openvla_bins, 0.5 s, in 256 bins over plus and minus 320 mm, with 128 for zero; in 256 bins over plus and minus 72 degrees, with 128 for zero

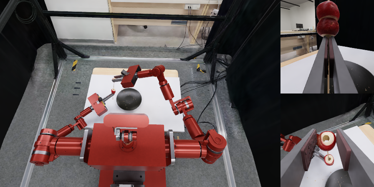R -169 -97 1123, -86 9 50, 29 -72 63, 27. L -208 7 1263, 82 -56 13, 56 72 -40, 1. Camera 1257, 2 -49 -87

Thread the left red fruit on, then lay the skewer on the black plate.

122 148 155 128 128 128 68 128 128 128 128 128 128 0
